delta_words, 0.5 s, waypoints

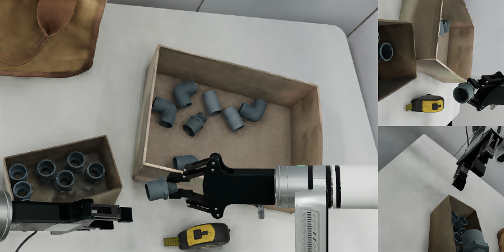R 200 705 220, -87 49 8, -29 -62 73, 20. L 102 666 156, 92 37 12, 37 -93 4, 38. Camera 855, 27 88 39, 96 -29 0

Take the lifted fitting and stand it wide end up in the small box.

R left 22 up 9 near 53 tipnear 33 cw 5 tipleft 22 close 20 L right 0 open 1
